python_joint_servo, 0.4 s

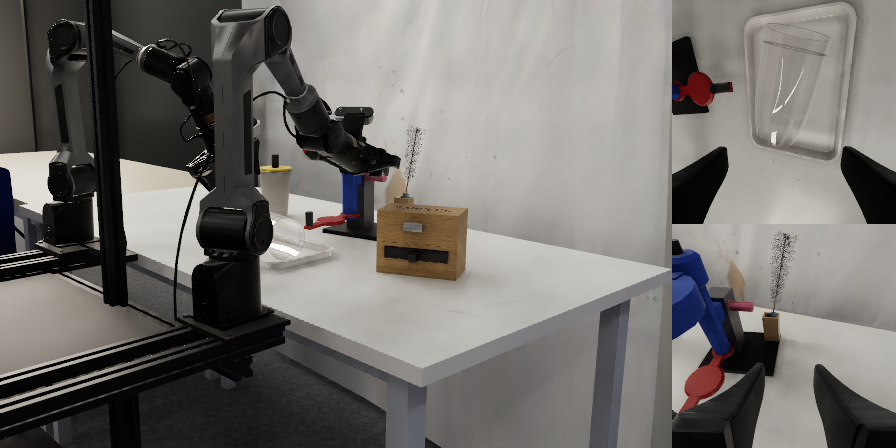R joints 15 96 -46 8 -23 -5, 437 -133 180, 89 29 -36, 31 -95 -1, 40. L joints -62 88 -62 23 56 16, 236 55 152, 41 -2 -91, -91 -6 -41, 98. Camera -523 -1103 349, 65 73 -20, 75 -66 0
right.servo_j([0.267, 1.667, -0.807, 0.132, -0.407, -0.087])
right.gripper.move(0.040)
left.servo_j([-1.086, 1.535, -1.081, 0.410, 0.980, 0.280])
left.gripper.move(0.098)

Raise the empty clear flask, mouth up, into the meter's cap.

left.servo_j([-1.139, 1.774, -1.301, 0.455, 1.116, 0.354])
left.gripper.move(0.099)
